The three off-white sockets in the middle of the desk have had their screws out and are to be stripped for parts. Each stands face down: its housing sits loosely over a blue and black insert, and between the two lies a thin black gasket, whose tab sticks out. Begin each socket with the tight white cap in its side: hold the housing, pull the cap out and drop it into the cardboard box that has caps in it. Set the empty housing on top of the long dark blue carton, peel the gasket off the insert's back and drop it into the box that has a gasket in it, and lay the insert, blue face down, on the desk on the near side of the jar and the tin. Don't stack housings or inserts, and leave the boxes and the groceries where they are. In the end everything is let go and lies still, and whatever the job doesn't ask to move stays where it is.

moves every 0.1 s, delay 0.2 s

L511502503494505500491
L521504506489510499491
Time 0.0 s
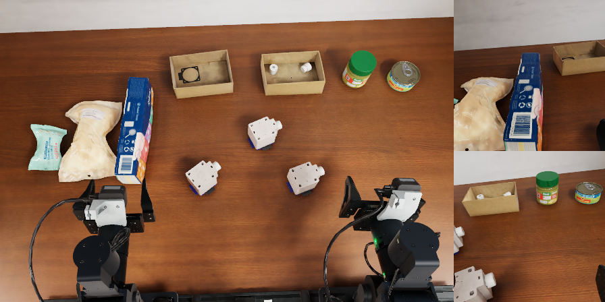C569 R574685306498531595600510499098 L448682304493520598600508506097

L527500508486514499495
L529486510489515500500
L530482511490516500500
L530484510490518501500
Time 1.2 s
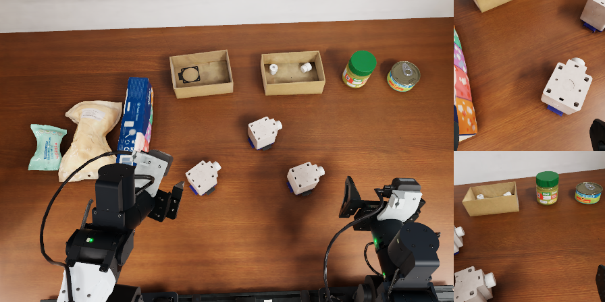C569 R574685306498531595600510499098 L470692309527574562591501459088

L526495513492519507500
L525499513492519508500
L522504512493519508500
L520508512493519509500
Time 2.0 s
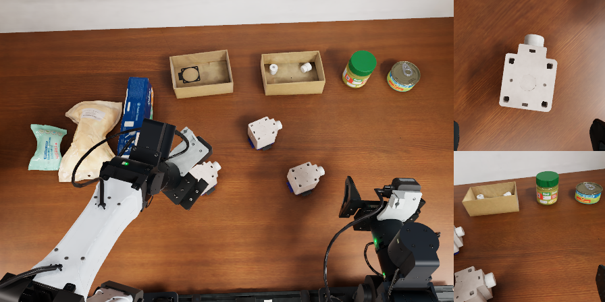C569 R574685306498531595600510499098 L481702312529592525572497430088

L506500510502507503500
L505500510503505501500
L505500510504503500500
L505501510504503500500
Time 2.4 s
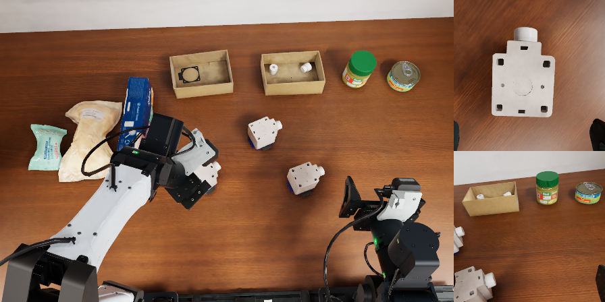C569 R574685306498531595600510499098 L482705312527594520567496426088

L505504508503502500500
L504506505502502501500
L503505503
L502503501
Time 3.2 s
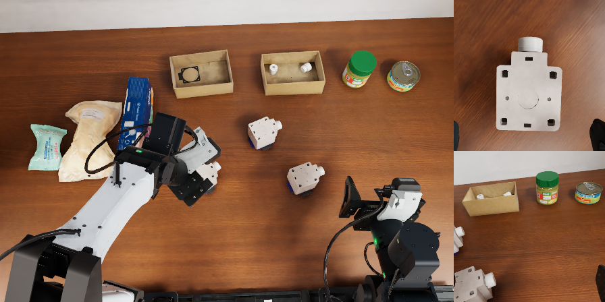C569 R574685306498531595600510499098 L483707314527594522566498425088

hold
hold
hold
L504507502
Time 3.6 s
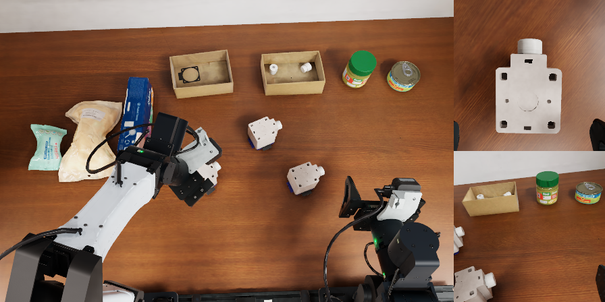C569 R574685306498531595600510499098 L483707314527594522565499424088

L508515504500502500500
L508521503
L506520501
L504515501
L503511501
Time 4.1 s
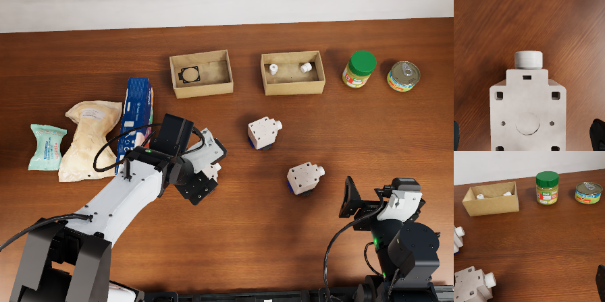C569 R574685306498531595600510499098 L486713316528593522563500423088

L502510500
L502509500
L501509500
L501509501
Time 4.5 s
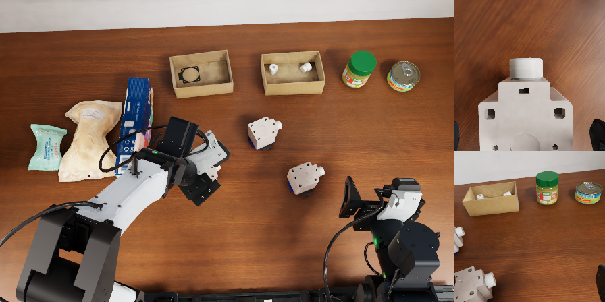C569 R574685306498531595600510499098 L487716317528593522563500422088

L501509501
L501506500
L501503499
hold
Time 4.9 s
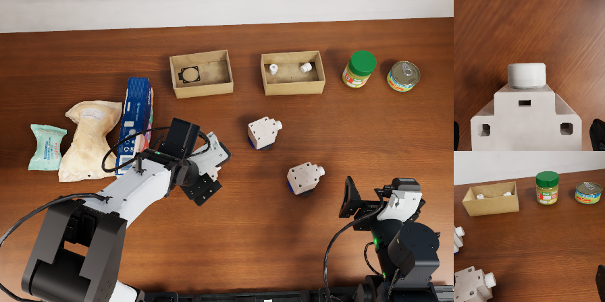C569 R574685306498531595600510499098 L487719317527594522562500422088

hold
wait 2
L500501499499498499460
L500500500499498499460
L500500500500499499474
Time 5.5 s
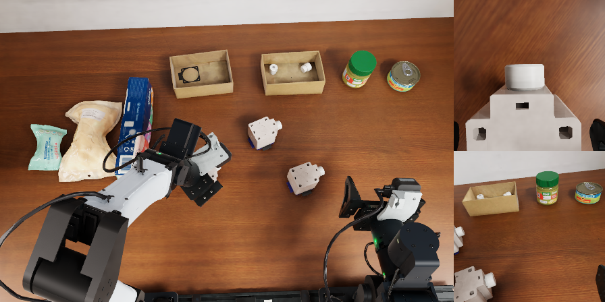C569 R574685306498531595600510499098 L488719317527594522563500422067

L500500500500500499487
L500500500500500500488
L500500499500500500488
L499500500500492500490
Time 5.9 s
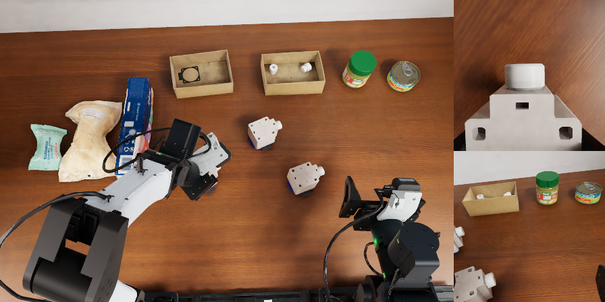C569 R574685306498531595600510499098 L488719317528594522564500423054

L498500500500484500490
L498500499499478500490
L497500497499475500490
L496500497499473500490
L495500497499472500490
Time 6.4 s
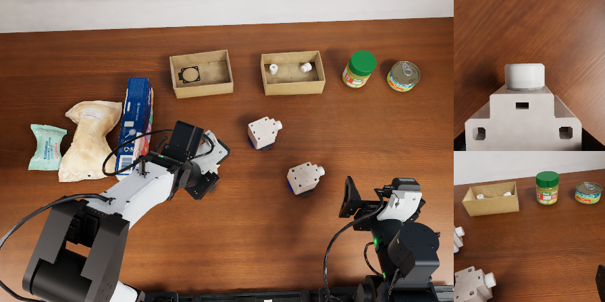C569 R574685306498531595600510499098 L488719318524593527576500435054

L495500497499471501490
L495500497499471501490
L494500497500471501490
L493499498500470501490
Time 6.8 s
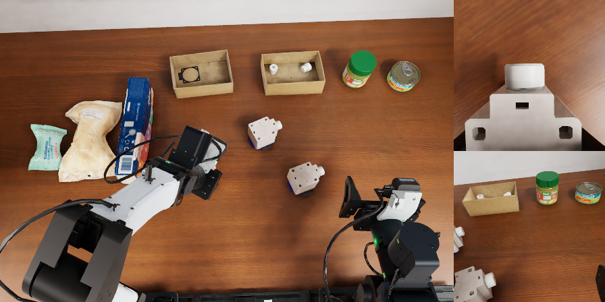C569 R574685306498531595600510499098 L488719318516593532590499457054

L492499498500470501490
L492499499500470501490
L493499500500470501490
L494498502500470501490
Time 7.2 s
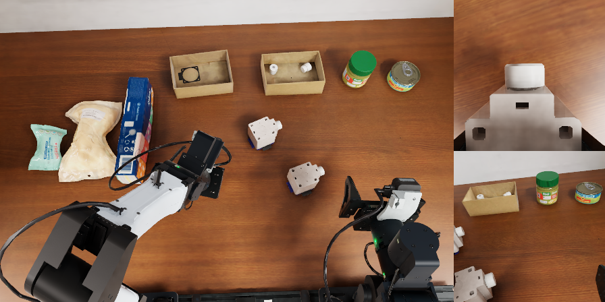C569 R574685306498531595600510499098 L488719318507593535599499483054

L494498503500470501490
L494498504501470502490
L494498504501470502490
L493498504501470502490
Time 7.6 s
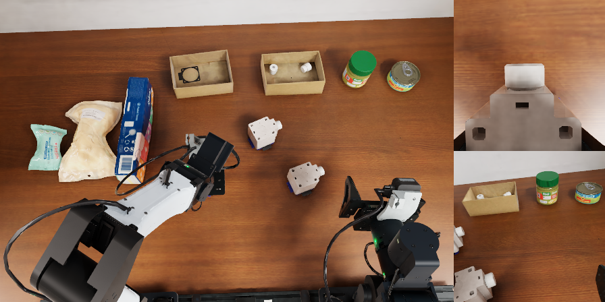C569 R574685306498531595600510499098 L487719317497594534599499510054

L493498505502470502490
L493498505502470502490
L493498504502470503490
L493498504502470503490
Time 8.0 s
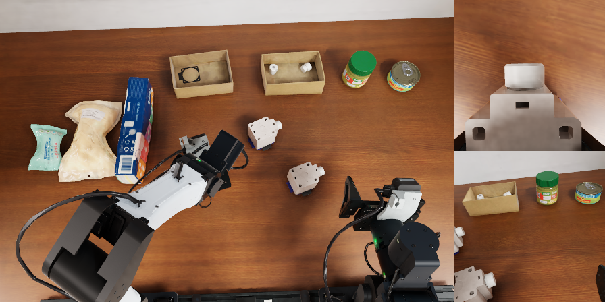C569 R574685306498531595600510499098 L487719317488594531593500537054

L493498504503470503490
L493499504503471503490
L493499504503471502490
L494499504503471502490
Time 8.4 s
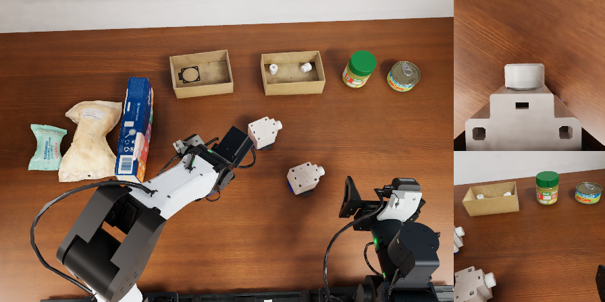C569 R574685306498531595600510499098 L486719317478594525578502562054

L495498503502471502490
L495498503502471503490
L496499503503472502490
L496499504503472502490
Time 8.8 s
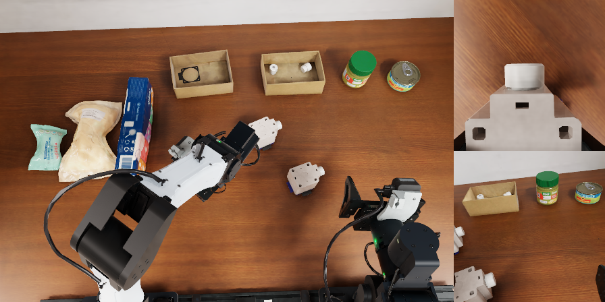C569 R574685306498531595600510499098 L485719316471594517558503582054

L496499504503480502490
L497499504503487502490
L498499503502494502490
L498498503501497502490
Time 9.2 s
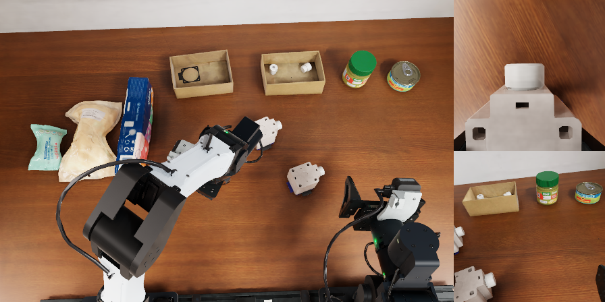C569 R574685306498531595600510499098 L485719316467594512539502592054

L497498503
L497498503
L498498503
L498499503
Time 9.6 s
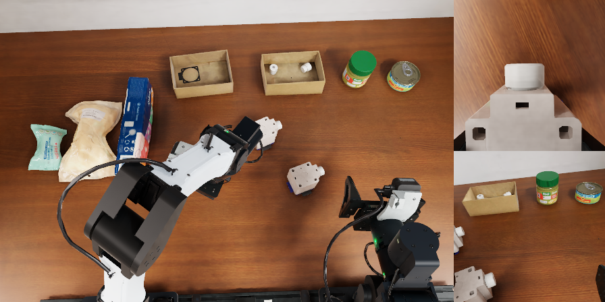C569 R574685306498531595600510499098 L485719316466593511536502593054

L499499503
L499499502
L499499502
hold
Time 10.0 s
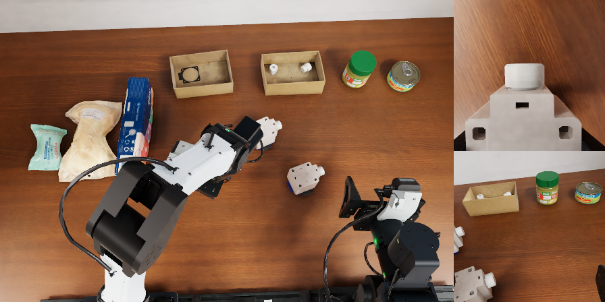C569 R574685306498531595600510499098 L485719317465593511536502593054

hold
hold
hold
R485501502500495500488 L500499500500500500533
R470503504499490499488 L500499500500500500533
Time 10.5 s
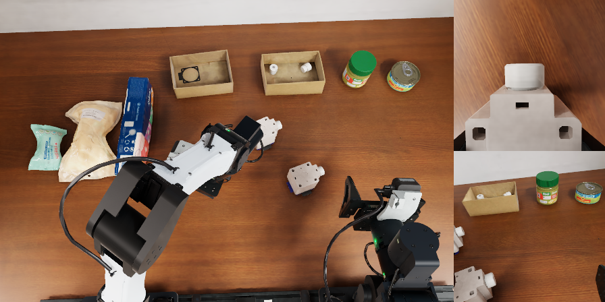C569 R574685306498531595600510499098 L484719317465593512536502593054

R474504503499492499494 L500499500500500499519
R477507503498494499500 L503490504502500498500
R474505505499493499500 L504480508504500497500
R469506505498490499500 L506474511506500496500
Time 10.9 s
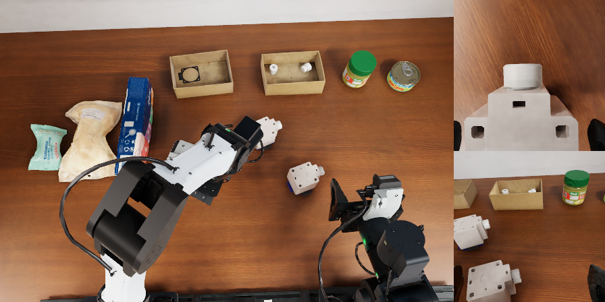C569 R563685307484531594599508514086 L484719317464593512536502593085

R467509505497489498500 L504475509506506496500
R465508505497487498500 L503477507506513496500
R468508504497488498500 L501479505505515497500
R466508503497486498500 L498483501503519499500
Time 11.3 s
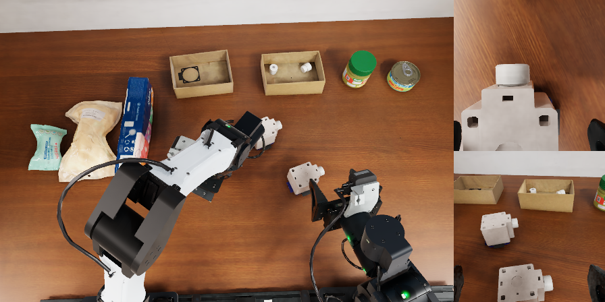C569 R550686308469532589595507530086 L485714319466593516540499592085

R461506503498483498500 L496487499501521500500
R464505501498484497500 L496489498501519500500
R461503501499482497500 L497488499501521500466
R457495503502479498500 L498488498502522499466
